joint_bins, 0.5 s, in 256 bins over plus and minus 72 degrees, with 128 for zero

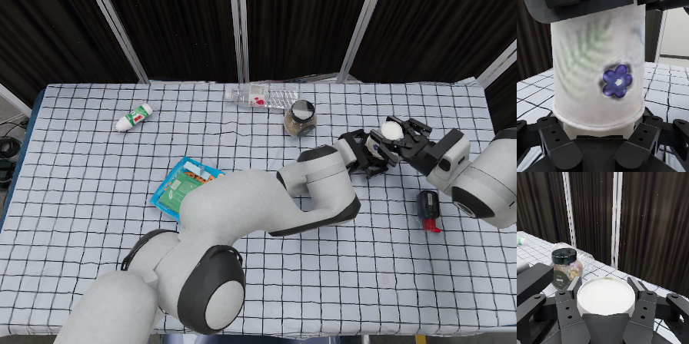R joints -36 37 13 -116 101 118 162, 661 -329 131, 72 66 -21, 68 -74 -1, 53. L joints -22 81 -35 -53 -116 157 117, 657 -362 29, 43 -88 -21, -90 -44 0, 73. Camera 261 -35 858, 35 2 -94, 3 -100 -1

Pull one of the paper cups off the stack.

123 119 133 124 126 130 134 161 128 128 128 128 128 128 128 178
